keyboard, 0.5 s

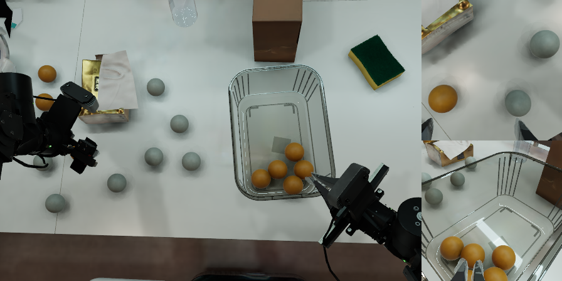R 126 710 113, -69 37 62, 66 -2 75, 6. L -307 716 188, 19 97 16, 84 -8 -54, 58. Camera 845, -8 96 26, 100 8 0

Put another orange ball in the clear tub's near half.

L> a42 f41 w2 i3 q10 j1
